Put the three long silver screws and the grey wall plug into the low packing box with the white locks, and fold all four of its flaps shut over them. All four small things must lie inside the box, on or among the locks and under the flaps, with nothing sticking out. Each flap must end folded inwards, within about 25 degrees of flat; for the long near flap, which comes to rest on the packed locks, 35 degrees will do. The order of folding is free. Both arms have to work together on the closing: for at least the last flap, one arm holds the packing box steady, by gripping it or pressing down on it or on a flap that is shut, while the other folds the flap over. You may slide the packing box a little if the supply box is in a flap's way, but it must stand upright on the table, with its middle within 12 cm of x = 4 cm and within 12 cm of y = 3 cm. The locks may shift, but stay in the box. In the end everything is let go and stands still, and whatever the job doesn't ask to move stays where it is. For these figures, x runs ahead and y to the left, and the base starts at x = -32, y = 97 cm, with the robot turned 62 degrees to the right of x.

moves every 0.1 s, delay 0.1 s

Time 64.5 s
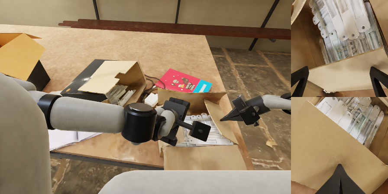C546 R570613329434575506452452574000e625529258 L530608322545579541466558426090e430542284

R491513498499499498500 L506524500497497501500e513513510
R494507498 L505513498e508505507
R496502498 L502505497
R498500499 L501501499
L501500498
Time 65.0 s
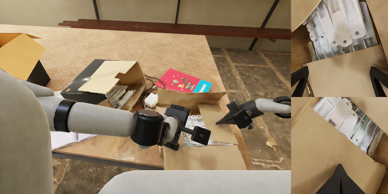C546 R568617328435576505451454574000e625533259 L532616321543581540468555423090e434548287

hold
hold
hold
hold
hold
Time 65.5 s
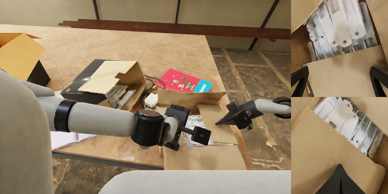C546 R568617328435576504451454574000e625533259 L532616321542581540468555423090e434547287

hold
hold
R504493499 L500487501500502500460
R508487498 L499473503500504501460
R518481490501500502500 L495465511502517503460
R524476483502500505500 L491466520504528505460
